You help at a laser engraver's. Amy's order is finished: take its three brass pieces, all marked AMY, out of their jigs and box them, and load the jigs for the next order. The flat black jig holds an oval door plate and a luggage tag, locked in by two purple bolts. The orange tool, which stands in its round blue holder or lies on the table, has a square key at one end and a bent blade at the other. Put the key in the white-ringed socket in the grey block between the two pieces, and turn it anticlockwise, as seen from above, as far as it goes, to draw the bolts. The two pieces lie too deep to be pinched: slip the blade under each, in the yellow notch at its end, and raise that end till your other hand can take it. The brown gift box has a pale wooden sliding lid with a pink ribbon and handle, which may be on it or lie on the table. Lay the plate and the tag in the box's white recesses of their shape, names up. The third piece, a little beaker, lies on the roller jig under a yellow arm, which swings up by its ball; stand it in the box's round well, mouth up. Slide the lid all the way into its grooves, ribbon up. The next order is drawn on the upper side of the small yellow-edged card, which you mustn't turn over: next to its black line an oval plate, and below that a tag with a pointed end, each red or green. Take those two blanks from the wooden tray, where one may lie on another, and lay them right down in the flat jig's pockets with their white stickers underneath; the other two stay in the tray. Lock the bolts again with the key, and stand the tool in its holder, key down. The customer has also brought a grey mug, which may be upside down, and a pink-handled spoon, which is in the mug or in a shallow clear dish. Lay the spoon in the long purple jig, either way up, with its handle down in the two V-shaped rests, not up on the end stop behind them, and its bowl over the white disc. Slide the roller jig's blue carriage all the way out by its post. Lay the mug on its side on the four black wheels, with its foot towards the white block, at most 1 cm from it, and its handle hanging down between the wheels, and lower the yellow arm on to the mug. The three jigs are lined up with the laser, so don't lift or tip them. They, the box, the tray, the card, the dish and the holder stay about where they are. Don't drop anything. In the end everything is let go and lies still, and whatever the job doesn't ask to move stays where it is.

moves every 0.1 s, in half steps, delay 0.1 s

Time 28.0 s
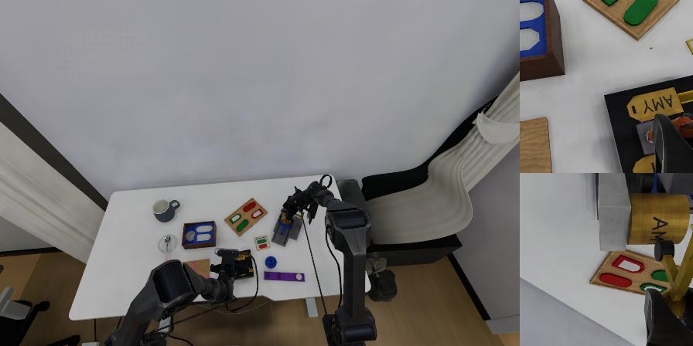C552 R516733379454587519463501407018 L463746332504573569600500495012

R558428477
R568438474
R579454469
R587468465
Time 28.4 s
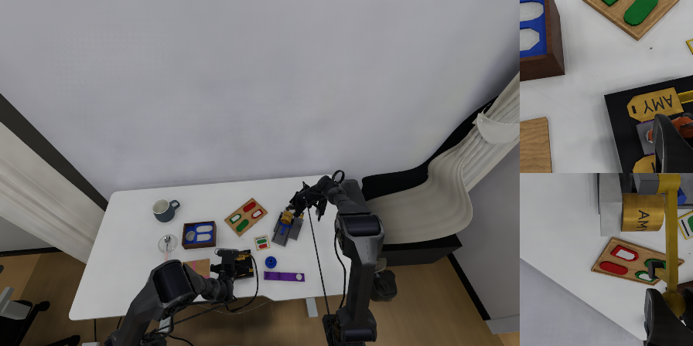C552 R523720376453586519463501407018 L463746332504573569600500495012

R587484465
R583498467
R571510470
R563516473
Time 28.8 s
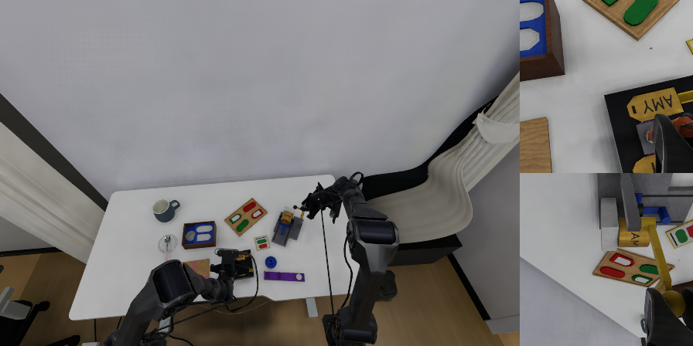C552 R533716371453586519463501407018 L463746332504573569600500495012

R542514480
R525512486
R515510491498502498517
R511508493498502498517
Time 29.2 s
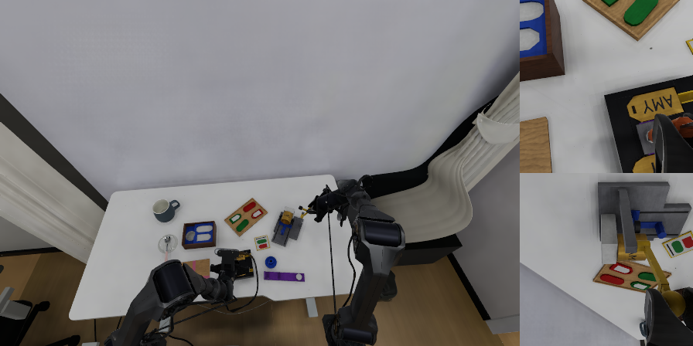C552 R540717369453586519464501407021 L463746332504573569600500495012

R509508493498502498510
R507506493
R504502494
R504500496
